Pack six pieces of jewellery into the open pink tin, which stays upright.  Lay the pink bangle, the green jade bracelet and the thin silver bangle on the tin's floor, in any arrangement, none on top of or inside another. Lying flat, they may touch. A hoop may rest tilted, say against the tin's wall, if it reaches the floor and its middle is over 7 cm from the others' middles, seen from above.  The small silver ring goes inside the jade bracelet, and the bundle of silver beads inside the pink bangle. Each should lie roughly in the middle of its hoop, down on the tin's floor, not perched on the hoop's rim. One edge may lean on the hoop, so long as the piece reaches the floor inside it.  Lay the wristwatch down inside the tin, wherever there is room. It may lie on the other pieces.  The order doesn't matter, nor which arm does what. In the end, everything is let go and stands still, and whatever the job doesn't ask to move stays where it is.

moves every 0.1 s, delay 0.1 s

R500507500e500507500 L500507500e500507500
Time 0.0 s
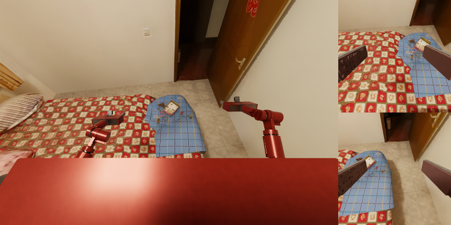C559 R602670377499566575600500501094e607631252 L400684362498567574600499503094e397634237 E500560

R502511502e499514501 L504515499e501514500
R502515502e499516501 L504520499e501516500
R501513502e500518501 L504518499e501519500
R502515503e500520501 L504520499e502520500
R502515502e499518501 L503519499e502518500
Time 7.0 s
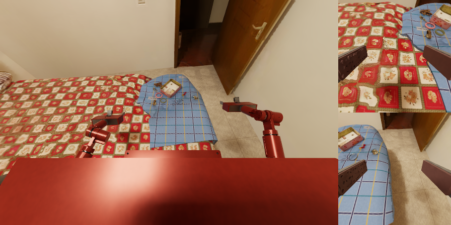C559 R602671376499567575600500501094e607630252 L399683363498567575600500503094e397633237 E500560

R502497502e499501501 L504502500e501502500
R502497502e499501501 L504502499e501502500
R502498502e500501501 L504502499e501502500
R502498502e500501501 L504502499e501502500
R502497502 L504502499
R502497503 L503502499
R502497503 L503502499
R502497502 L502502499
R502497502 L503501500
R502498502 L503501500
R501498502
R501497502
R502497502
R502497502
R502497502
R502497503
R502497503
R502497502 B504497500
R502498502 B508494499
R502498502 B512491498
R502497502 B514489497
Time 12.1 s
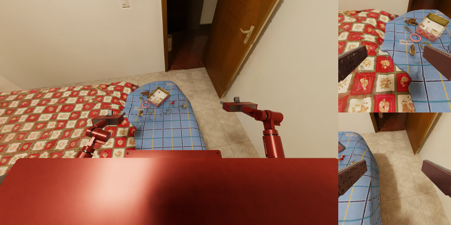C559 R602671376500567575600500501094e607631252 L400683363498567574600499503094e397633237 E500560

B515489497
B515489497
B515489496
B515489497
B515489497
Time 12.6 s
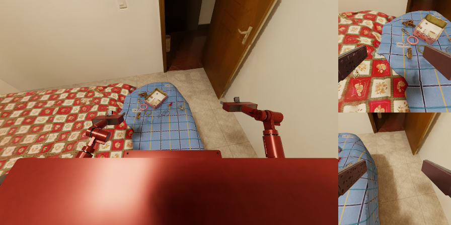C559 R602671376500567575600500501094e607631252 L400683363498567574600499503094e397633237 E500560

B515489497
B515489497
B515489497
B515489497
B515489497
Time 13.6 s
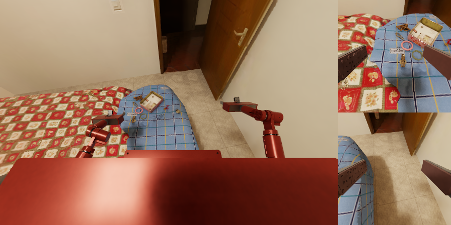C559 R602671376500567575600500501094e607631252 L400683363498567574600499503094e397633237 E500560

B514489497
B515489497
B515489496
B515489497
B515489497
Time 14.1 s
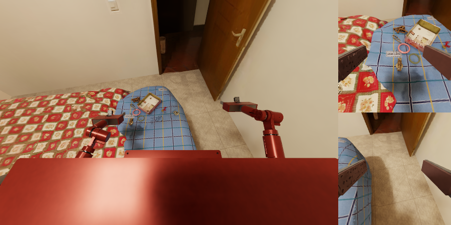C559 R602671376500567575600500501094e607631252 L400683363498567574600499503094e397633237 E500560

B515489497
B515489497
B515489497
B515489497
B515489497
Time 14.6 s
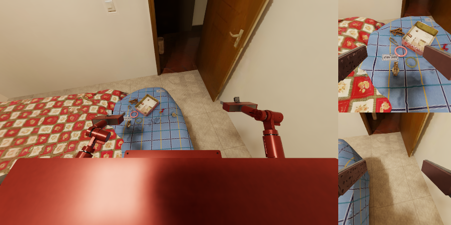C559 R602671376500567575600500501094e607631252 L400683363498567574600499503094e397633237 E500560

B515489497
B515489497
B515489497
B515489497
B515489497
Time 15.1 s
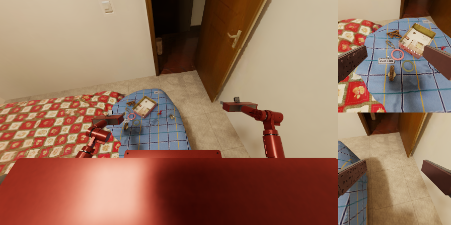C559 R602671376500567575600500501094e607631252 L400683363498567574600499503094e397633237 E500560

B515489497
B515489497
B515489497
B515489497
B514489497
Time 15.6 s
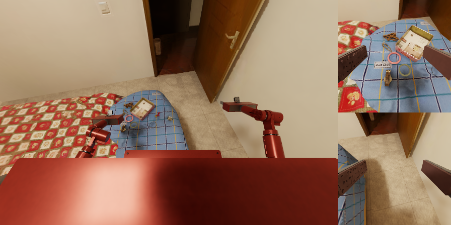C559 R602671376500567575600500501094e607631252 L400683363498567574600499503094e397633237 E500560

B514489497
B514489497
B515489497
B515489497
B515489496
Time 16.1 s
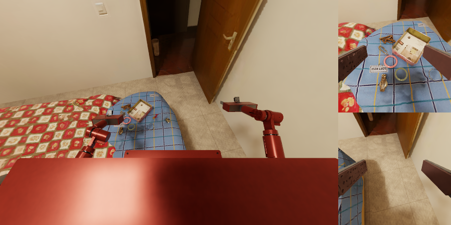C559 R602671376500567575600500501094e607631252 L400683363498567574600499503094e397633237 E500560

B515489497
B515489497
B515489497
B515489497
B515489497
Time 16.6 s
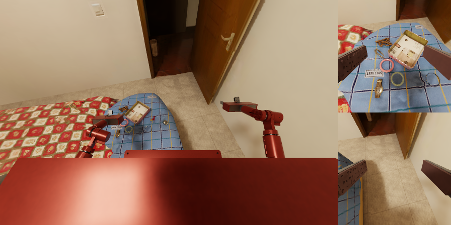C559 R602671376500567575600500501094e607631252 L400683363498567574600499503094e397633237 E500560

B515489497
B515489497
B515489497
B515489497
B515489497
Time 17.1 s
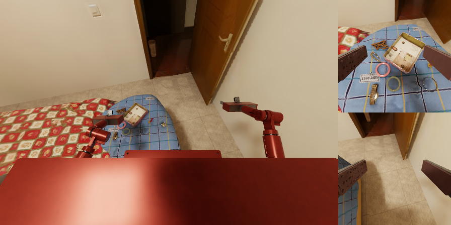C559 R602671376500567575600500501094e607631252 L400683363498567574600499503094e397633237 E500560

B515489497
B515489496
B515489497
B515489497
B515489497
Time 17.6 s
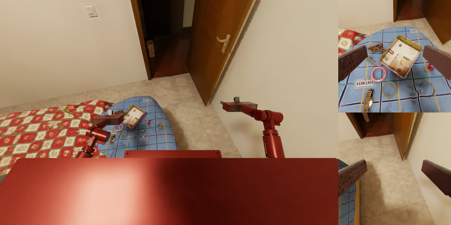C559 R602671376500567575600500501094e607631252 L400683363498567574600499503094e397633237 E500560

B515489497
B514489497
B514489497
B514489497
B515489497
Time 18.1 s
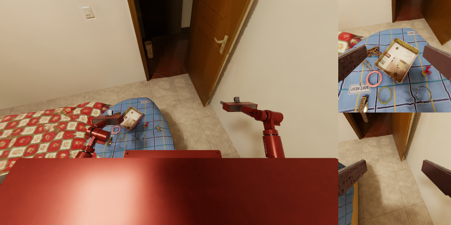C559 R602671376500567575600500501094e607631252 L400683363498567574600499503094e397633237 E500560

B515489497
B515489497
B515489497
B515489496
B515489497
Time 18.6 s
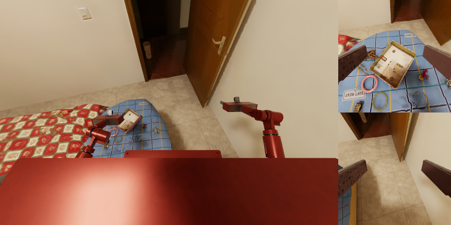C559 R602671376500567575600500501094e607631252 L400683363498567574600499503094e397633237 E500560

B515489497
B515489497
B515489497
B515489497
B515489497
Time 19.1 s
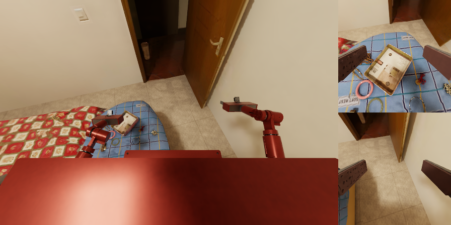C559 R602671376500567575600500501094e607631252 L400683363498567574600499503094e397633237 E500560

B515489497
B515489497
B515489497
B515489497
B515489497
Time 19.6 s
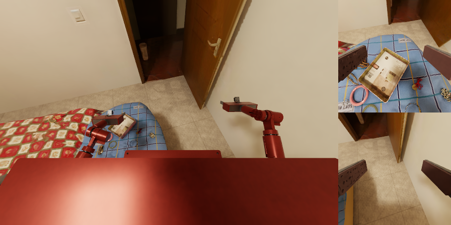C559 R602671376500567575600500501094e607631252 L400683363498567574600499503094e397633237 E500560

B515489496
B511492498
B507495499
hold
hold
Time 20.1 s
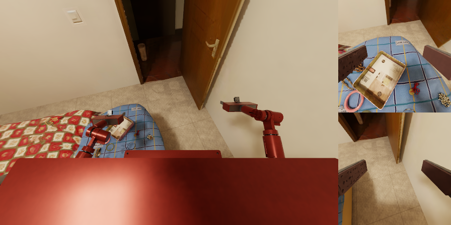C559 R602671376500567575600500501094e607631252 L400683363498567574600499503094e397634237 E500560

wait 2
R500507500e500507500 L500507500e500507500
R500514500e500514500 L500515500e500514500
R500517500e500518500 L500518500e500518500
R500518500e500518500 L500517500e500518500
R500518500e500518500 L500517500e500518500
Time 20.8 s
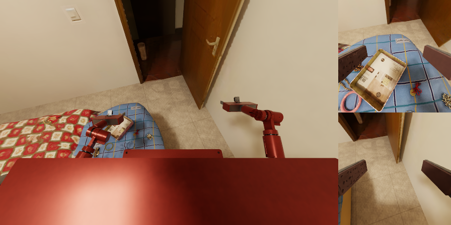C559 R602670376500566575600500501094e607631252 L400684362498567574600499503094e397633237 E500560

R500517500e500518500 L500518500e500517500
R500518500e500517500 L500518500e500517500
R500518500e500518500 L499517500e500517500
R500517500e500518500 L500517500e500518500
R500518500e500518500 L500518500e500518500
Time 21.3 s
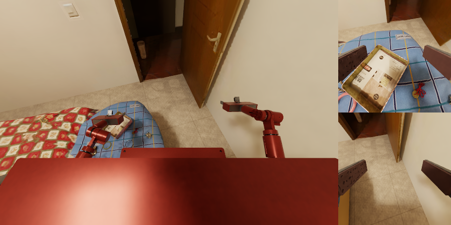C559 R602671376500567575600500501094e607631252 L400684362498567574600499503094e397633237 E500560

R500518500e500518500 L500518500e500517500
R500517500e500518500 L500518500e500517500
R500517500e500518500 L500517500e500518500
R500518500e500518500 L500517500e500518500
R500518500e500517500 L500518500e500517500
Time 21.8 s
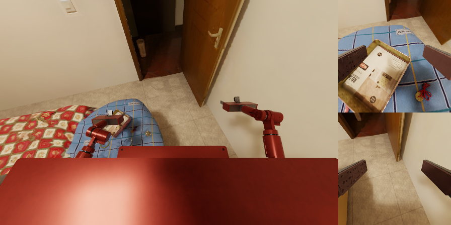C559 R602670377500566575600500501094e607631252 L400683362498567574600499503094e397633237 E500560

R500518500e500517500 L500518500e500517500
R500517500e500518500 L500517500e500518500
R500517500e500518500 L500517500e500518500
R500518500e500518500 L500518500e500517500
R501518500e500517500 L500518500e500517500
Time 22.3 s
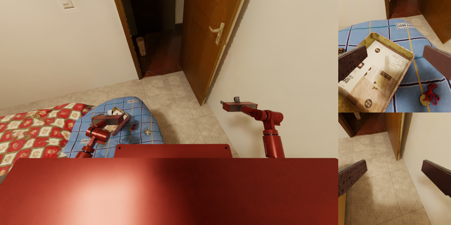C559 R602670377500566575600500501094e607630252 L400683362498567574600499503094e397633237 E500560

R500512499e500512500 L500512500e500511500
R500506500e500506500 L500505500e500506500
R500503500e501504500 L500502500e500504500
R500502500e501505500 L500503500e500505500
R500503500e500506500 L500503500e500506501
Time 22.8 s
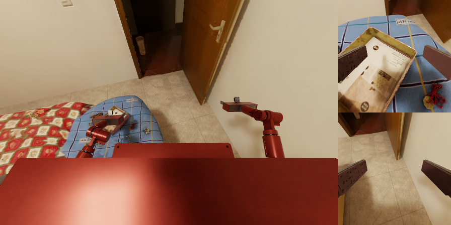C559 R602671377500566575600500500094e607630252 L400684362498567574600499503094e397633237 E500560

R500504500e500504500 L500503500e500504500
R500502500e500503500 L500503500e500503500
R500502500e500504500 L500503500e499504500
R500503500e500505500 L500502500e499505501
R500503500e501506500 L500502500e500506500
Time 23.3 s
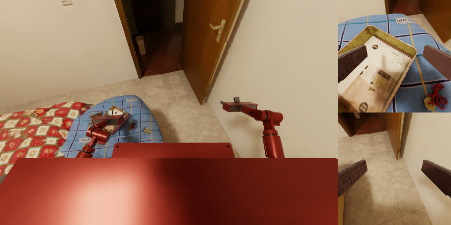C559 R602671377500566575600500500094e607630252 L400684362498567574600499503094e397633237 E500560

R500504500e501504500 L500504501e500504500
R500503500e500503500 L500503500e500503500
R500503499e500504500 L500502500e500504500
R500503500e500505500 L500503500e500505500
R500503500e500506501 L500503500e500506500
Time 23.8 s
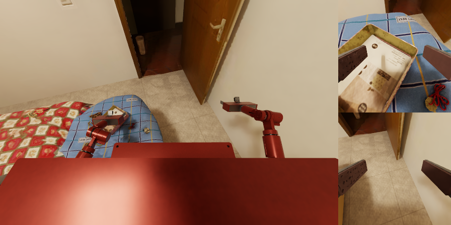C559 R602671377500566575600500500094e607630252 L400684362498567574600499503094e397633237 E500560

R500503500e500505500 L500503500e500505500
R500502500e500504500 L500503500e500504500
Re501503500 Le500504500
Re501503500 Le500504500
Re500503500 Le499504500
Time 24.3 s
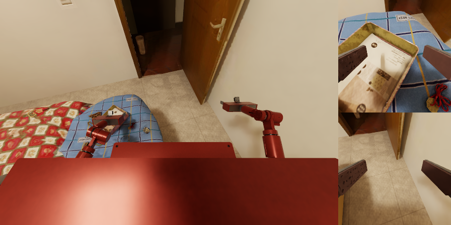C559 R602671377500566575600500501094e607631252 L400684362498567574600499503094e397633238 E500560

Re500504500 Le499504500
Re501503500 Le500504500
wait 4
L510499495497502501471
L521499491494504502471
L537499484486509504487
L547499478479514506500
L552498476475517507500
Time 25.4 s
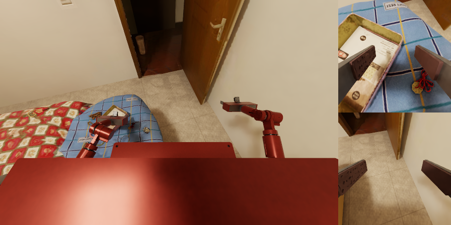C559 R602671377500566575600500500094e607631252 L411685356501578562600504493065e399633243 E500560

L552497475471519508500
L553495477472519507500
L554494478473518507500
L547495481479515506500
L539496483484511504500e521479536
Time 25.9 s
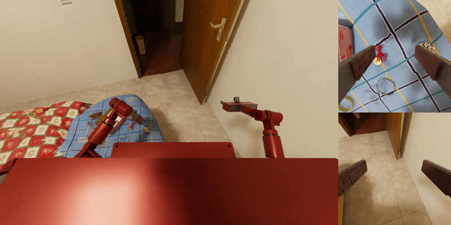C559 R602671377500566575600500500094e607631252 L440684343502599515591504458065e410625272 E500560

L527497489490507503500e510484525
L517498493495504502500
L508499497
L502500499
hold
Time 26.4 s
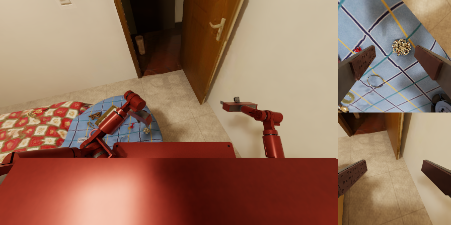C559 R602671377500566575600500500094e607631252 L451683339500600501586501449065e417619282 E500560

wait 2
L504509493
L508517485
L506527488
L503534494e489504497
L501526498e487501502
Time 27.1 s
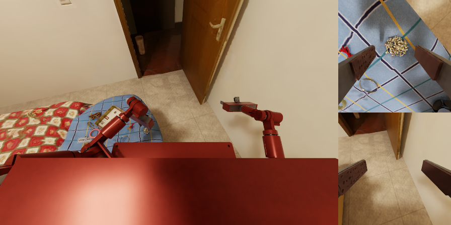C559 R602671377500566575600500500094e607631252 L454691335500600501586501449065e417621278 E500560

L500518499
L500512500
L500508500
L500504500500501499467e493500502
L500501500500501499467e493500503
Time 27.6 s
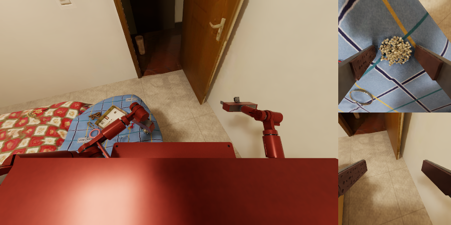C559 R602671377500566575600500500094e607631252 L454699334500600500586501448058e415621279 E500560

L499501500500500500482
L500501500500500500483
L500501500500500500483
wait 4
L498486500
L497473500
L481463503
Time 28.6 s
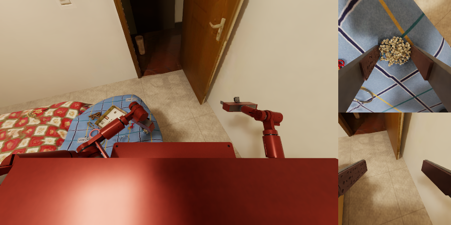C559 R602671377500566575600500500094e607631252 L454695334500600501585500448051e412621280 E500560

L464456506
L448466508
L440479508501499501490
L434492510
L434503510e454494497
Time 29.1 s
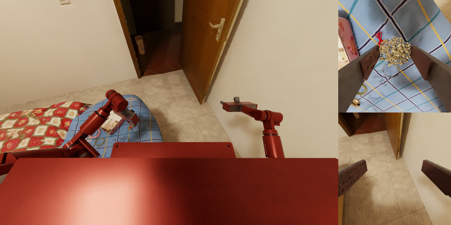C559 R602671377500566575600500500094e607631252 L429678338500600502586501448051e397619281 E500560

L435506509
L433506509
L440505509
L448505508
L462504505
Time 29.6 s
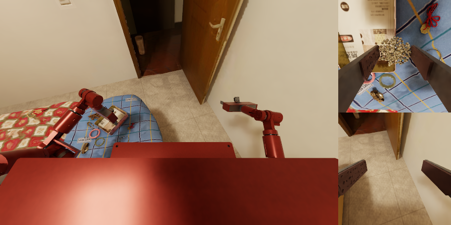C559 R602671377500566575600500500094e607631252 L396681342499600502586501448051e376615279 E500560

L478502503
L489501502
L497500501
hold
hold
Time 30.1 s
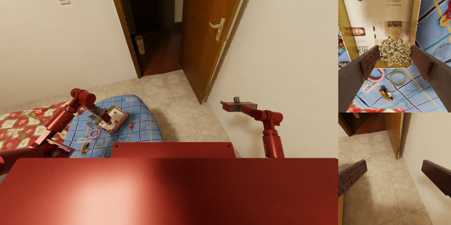C559 R602671377500566575600500500094e607631252 L387682344499600502586502449051e372613278 E500560

hold
L498513501
L495525503
L496530502
L500532501
L501525500
L500517500
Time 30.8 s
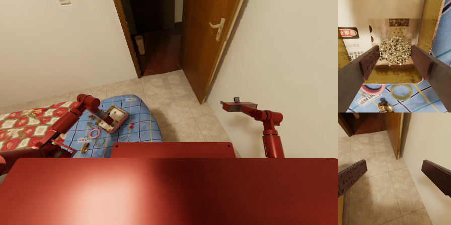C559 R602671377500566575600500500094e607631252 L385695345499600502586502449051e373614278 E500560

L499511500
L500508500
L500504500500500501514
L500501500500500501506
hold
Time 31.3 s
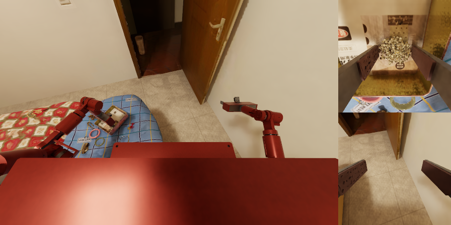C559 R602671377500566575600500500094e607631252 L385699345499600502586502449057e375615278 E500560

hold
hold
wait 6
L500488500
L499476500
L499463500499499500500
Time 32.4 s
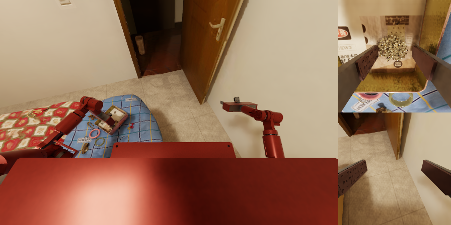C559 R602671377500566575600500500094e607631252 L386697345499600502586502448056e374615278 E500560

L498453501499497500500
L488462496499496500531
L478475490497494501531
L464493482495491501516
L451506476495488501500
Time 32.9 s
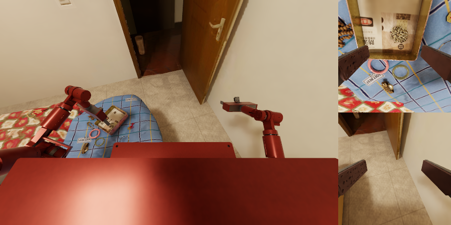C559 R602671377500566575600500500094e607631252 L379679342498600498590501456087e368611278 E500560

L451510476496489501500
L459509478496492501500
L471506485497495501500
L481504491
L491502495
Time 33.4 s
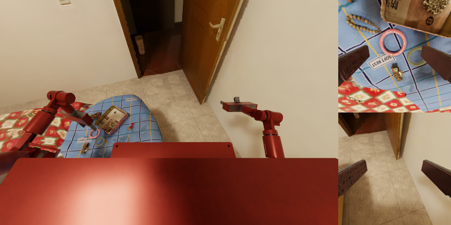C559 R602671377500566575600500500094e607631252 L358682332497600491595500470087e360609272 E500560

L499501498
hold
hold
L500513499500496500506
L500526498500493500506
L500534497500494500500
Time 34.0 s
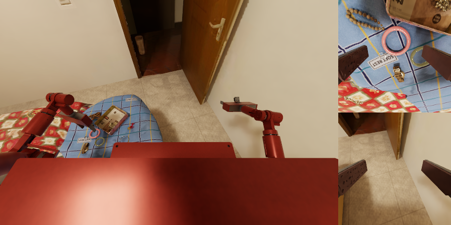C559 R602671377500566575600500500094e607631252 L356686331497600491596500474092e360610271 E500560

L500536498500496501500
L500527498
L500519498
L500513499
L499508500
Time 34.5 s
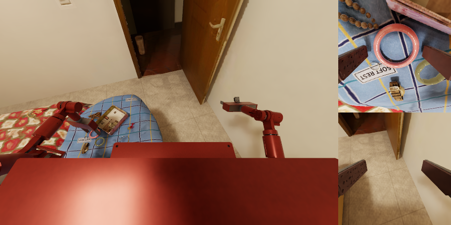C559 R602671377500566575600500500094e607631252 L356700330497600491598501479093e364613271 E500560

L500504501500500500469
L500501500500500500469
L500500500500500500484
L500500500500500500484
L500500500500500500484
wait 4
L500489500
L500478500
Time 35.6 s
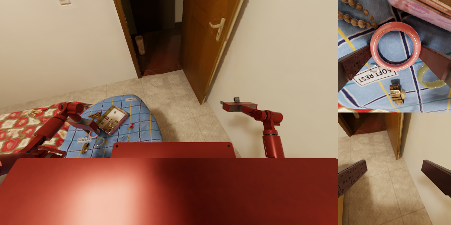C559 R602671377500566575600500500094e607631252 L356701329497599490598501479079e364613271 E500560

L500463500501498500490
L500451500501496500490
L511460506502490500490
L522470512503484500490
L536488520504477500490
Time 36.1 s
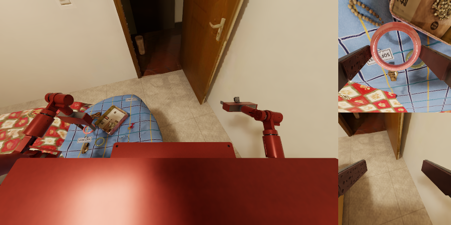C559 R602671377500566575600500500094e607631252 L359681331498600492600502491079e363612270 E500560

L547503527506471500490
L545506525505476500490
L539506521504482501490
L528504516503488500490
L519503510501494500490
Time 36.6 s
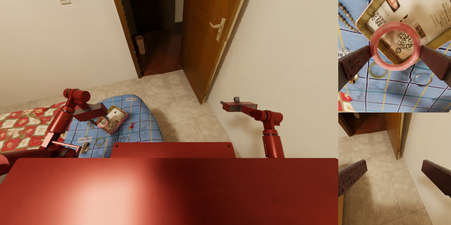C559 R602671377500566575600500500094e607631252 L380682343499600501594501533079e378617276 E500560

L508501505
L503500502
hold
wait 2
L503510501499500500490
L506519503497501501490
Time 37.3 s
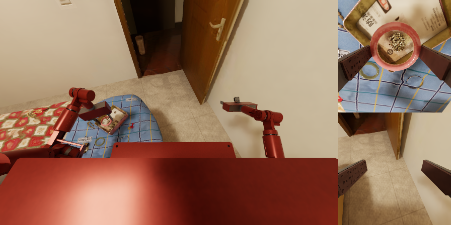C559 R602671377500566575600500500094e607631252 L384683345499600501593501537079e382617278 E500560

L505525501497501501490
L502529499498500501490
L501521499
L502512500
L501506500
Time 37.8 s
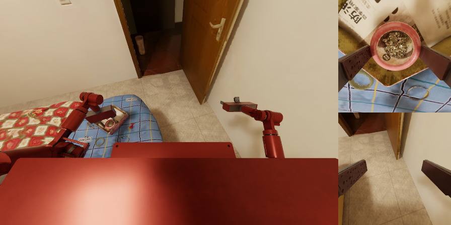C559 R602671377500566575600500500094e607631252 L385695345497600497593504537079e384617280 E500560

hold
hold
hold
L500507499
L500514499499500500490
L500512499
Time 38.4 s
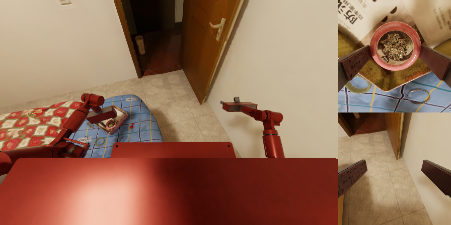C559 R602671377500566575600500500094e607631252 L385697345497600497593504537079e385617280 E500560

L500508499
L500504500500500500514
hold
hold
L500500500500500500490
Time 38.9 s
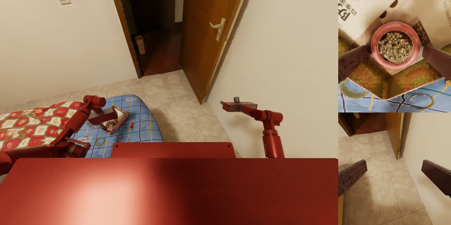C559 R602671377500566575600500500094e607631252 L386700345497600496593504537092e386617281 E500560

L500500500500500500490
hold
hold
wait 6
L500489501
L499477501
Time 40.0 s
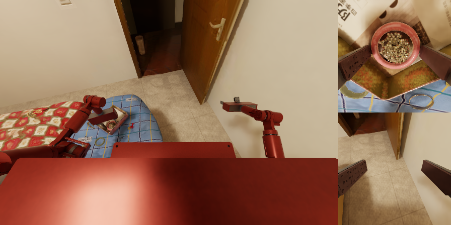C559 R602671377500566575600500500094e607631252 L386700345497600496593504537083e385617281 E500560

L498463501
L498452502
L490462496501500499460
L482474489501500499460
L468491478501500500469
